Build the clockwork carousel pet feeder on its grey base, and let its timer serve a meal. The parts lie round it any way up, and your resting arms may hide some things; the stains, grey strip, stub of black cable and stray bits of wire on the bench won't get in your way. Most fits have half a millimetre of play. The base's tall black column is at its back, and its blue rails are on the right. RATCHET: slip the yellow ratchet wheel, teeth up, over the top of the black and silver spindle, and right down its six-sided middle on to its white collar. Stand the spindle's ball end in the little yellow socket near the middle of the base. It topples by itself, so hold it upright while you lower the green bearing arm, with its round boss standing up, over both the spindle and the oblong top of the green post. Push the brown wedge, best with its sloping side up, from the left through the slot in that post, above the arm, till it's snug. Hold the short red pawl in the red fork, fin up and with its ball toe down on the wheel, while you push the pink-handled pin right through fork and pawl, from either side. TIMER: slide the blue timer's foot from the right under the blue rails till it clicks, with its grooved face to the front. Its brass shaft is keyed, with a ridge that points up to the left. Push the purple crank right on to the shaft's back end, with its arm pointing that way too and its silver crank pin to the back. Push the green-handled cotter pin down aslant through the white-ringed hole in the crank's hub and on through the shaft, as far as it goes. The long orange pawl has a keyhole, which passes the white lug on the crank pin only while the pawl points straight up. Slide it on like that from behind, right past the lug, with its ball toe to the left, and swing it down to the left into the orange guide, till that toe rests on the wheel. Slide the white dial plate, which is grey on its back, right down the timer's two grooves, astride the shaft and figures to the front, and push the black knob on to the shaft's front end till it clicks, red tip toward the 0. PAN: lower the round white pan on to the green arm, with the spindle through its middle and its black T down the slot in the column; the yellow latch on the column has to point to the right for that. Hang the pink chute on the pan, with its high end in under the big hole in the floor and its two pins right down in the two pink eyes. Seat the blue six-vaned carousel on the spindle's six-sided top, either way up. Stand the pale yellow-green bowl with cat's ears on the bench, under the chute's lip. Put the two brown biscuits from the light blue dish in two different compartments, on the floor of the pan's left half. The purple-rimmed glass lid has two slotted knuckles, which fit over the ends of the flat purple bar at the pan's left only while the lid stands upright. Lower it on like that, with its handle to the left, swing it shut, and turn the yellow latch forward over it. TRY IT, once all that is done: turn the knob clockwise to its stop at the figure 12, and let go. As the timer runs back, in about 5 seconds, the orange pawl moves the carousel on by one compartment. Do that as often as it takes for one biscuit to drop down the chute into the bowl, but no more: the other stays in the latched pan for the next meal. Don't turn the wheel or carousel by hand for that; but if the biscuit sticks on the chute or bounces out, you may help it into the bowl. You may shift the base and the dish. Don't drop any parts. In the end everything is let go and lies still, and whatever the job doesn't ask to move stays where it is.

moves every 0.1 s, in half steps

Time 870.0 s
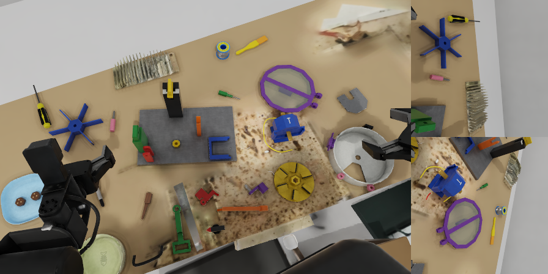C569 R598655319444558559572500569107e612637206 L428654302480556580597500525107e452651190

R507524479487488500500 L500510500496520511460
R513548458475476499500 L500518500493542523460
R529564440463470497500 L493532496487550529460
R538568426457466497500e588434513 L495536496486552531460
R548558419454466498500e586428519 L490536497486552531467
